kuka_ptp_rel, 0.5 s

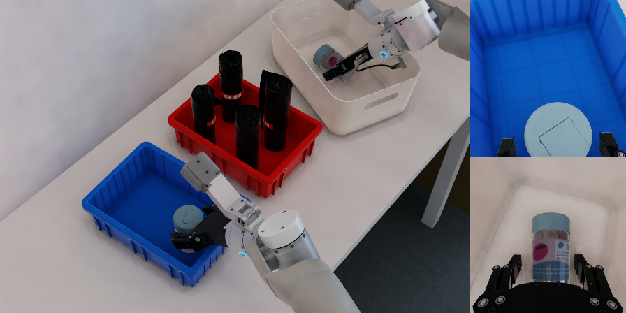R joints 60 5 -17 -23 24 43 -10, 711 -251 33, 60 -6 -80, -9 -100 1, 65. L joints -47 39 60 -74 -77 23 29, 645 252 77, 78 -4 -63, -5 -100 0, 66. Camera 161 683 1048, 42 -47 -78, -74 -67 0

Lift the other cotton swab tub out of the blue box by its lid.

R: PTP_REL {A1 -0.15, A2 0.03, A3 0.02, A4 -0.22, A5 0.00, A6 0.07, A7 -0.02}
R: GRIP(66.2)
L: PTP_REL {A1 -0.82, A2 -1.91, A3 0.75, A4 3.80, A5 0.98, A6 -0.64, A7 -1.79}
L: GRIP(25.6)
